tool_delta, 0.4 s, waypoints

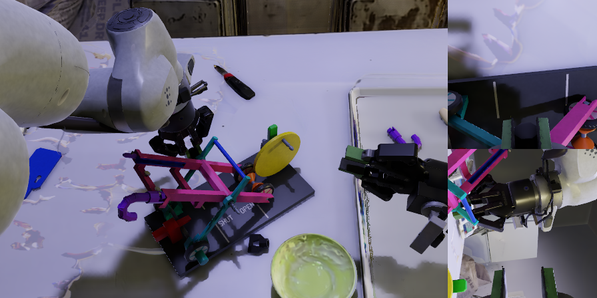R 153 615 455, -94 -14 30, 14 -99 -4, 29. L -131 712 571, 11 99 7, 84 -13 53, 19. Camera 846, -7 78 63, 100 9 0

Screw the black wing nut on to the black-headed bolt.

R491502480501499499501 L499500497500499500514
